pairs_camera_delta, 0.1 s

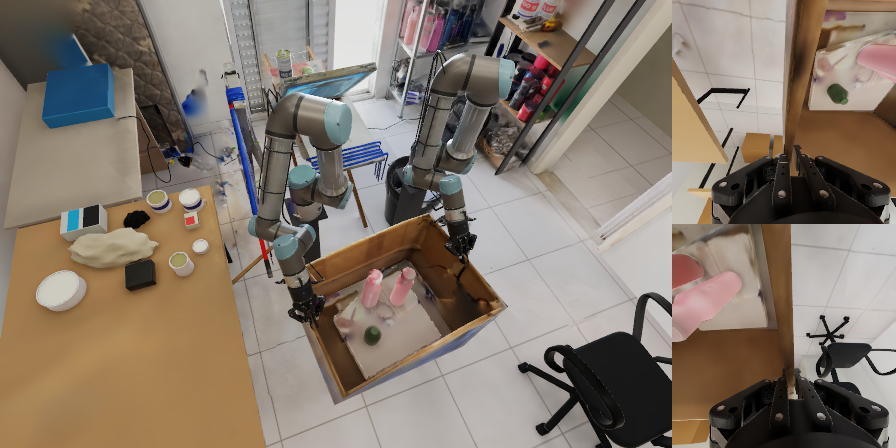R 487 135 1314, 27 92 28, 91 -34 23, 13. L -75 335 1158, 27 89 36, 89 -37 26, 11. Camera 1247, 0 -57 -82

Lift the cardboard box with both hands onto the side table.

R: position x=-33 y=-23 z=-64 rotation rx=-0.1 ry=+0.2 rz=+0.9 grip=-13 | L: position x=-35 y=-31 z=-59 rotation rx=+0.0 ry=+0.5 rz=+0.7 grip=-11
